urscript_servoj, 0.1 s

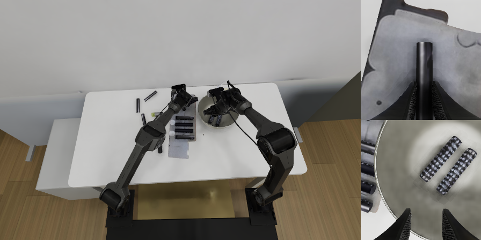R joints 23 107 -81 1 57 9, 386 -147 144, 24 10 -97, 25 -97 -4, 29. L joints -33 155 -139 15 58 -52, 530 13 17, 42 0 -91, 17 -98 8, 17. Camera -131 38 1007, 49 -1 -87, -3 -100 -1
servoj([0.4015, 1.8591, -1.4169, 0.0121, 0.9917, 0.1508]) # right
rq_move(181) # right
servoj([-0.5784, 2.7057, -2.4263, 0.2663, 1.0167, -0.9008]) # left
rq_move(210) # left

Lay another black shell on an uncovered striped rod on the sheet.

servoj([0.4285, 2.0068, -1.5756, -0.1658, 1.0897, 0.6256]) # right
rq_move(180) # right
servoj([-0.5746, 2.7069, -2.4287, 0.2783, 1.0260, -0.8964]) # left
rq_move(220) # left
